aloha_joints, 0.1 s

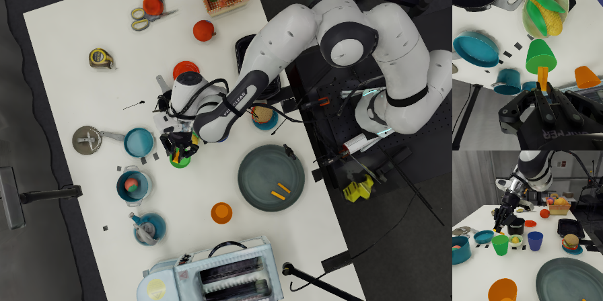R joints -55 53 48 -102 5 154 -78, 722 -71 136, 39 50 -77, -76 64 3, 19. Camera 586 53 1369, -3 -8 -100, -95 32 0
[-0.962, 0.922, 0.844, -1.779, 0.081, 2.695, -1.358, 0.22]

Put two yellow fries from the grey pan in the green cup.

[-0.933, 1.031, 0.814, -1.761, 0.048, 2.792, -1.410, 0.00]
